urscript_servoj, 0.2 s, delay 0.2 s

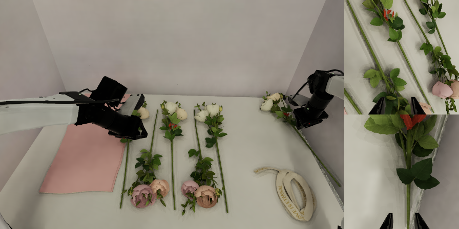R joints -12 133 114 -58 2 -25, 493 -505 66, 19 -9 -98, 22 -97 13, 27. L joints -34 98 71 -26 15 -18, 350 116 154, 33 -55 -77, -44 -81 38, 31. Camera -156 16 691, 75 0 -66, 1 -100 1
servoj([-0.2033, 2.3255, 1.9832, -1.0154, 0.0389, -0.4418]) # right
rq_move(182) # right
servoj([-0.5941, 1.7150, 1.2463, -0.4472, 0.2661, -0.3094]) # left
rq_move(169) # left

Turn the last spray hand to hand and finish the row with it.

servoj([-0.2232, 2.3773, 1.9481, -0.9246, 0.0430, -0.4622]) # right
rq_move(179) # right
rq_move(167) # left
